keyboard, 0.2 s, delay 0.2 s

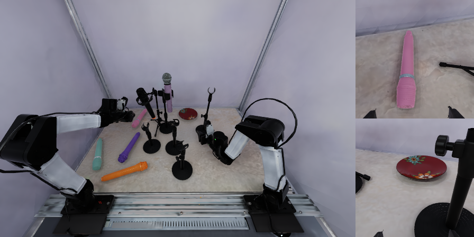R 158 581 559, -33 15 93, 94 -1 34, 57. L -320 495 623, 16 53 83, 98 0 -18, 62. Camera 662, 0 65 76, 100 0 0

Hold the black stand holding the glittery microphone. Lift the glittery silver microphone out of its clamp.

R> a14 f1 w4 q3 L> d9 r17 s18 i2
